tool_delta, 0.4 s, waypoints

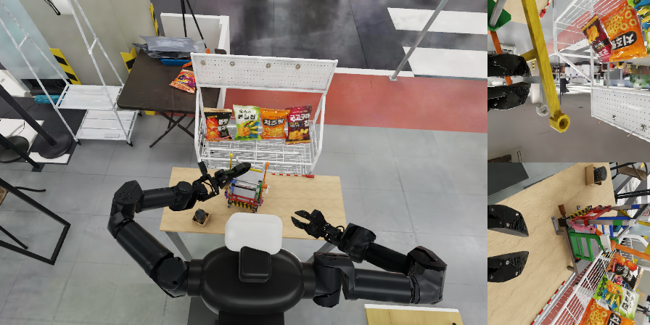R 278 1251 462, -53 61 59, 67 -14 73, 24. L 50 1091 645, 86 0 52, -1 -100 1, 10. Camera 1408, 2 85 52, 100 -3 0

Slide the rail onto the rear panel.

R493564528502486483500 L502500505499499501490
